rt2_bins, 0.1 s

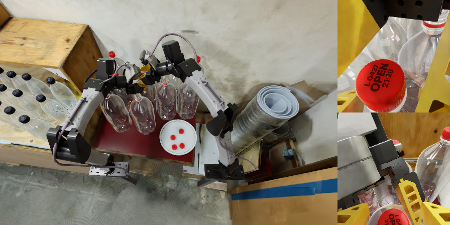R 365 127 356, 7 92 -38, 100 -7 1, 50. L 361 125 308, 38 -85 -37, -92 -37 -11, 52. Camera -145 -4 913, 49 0 -87, 2 -100 1

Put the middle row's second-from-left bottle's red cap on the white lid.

0 130 127 128 127 128 117 110 128 128 128 128 128 128 119
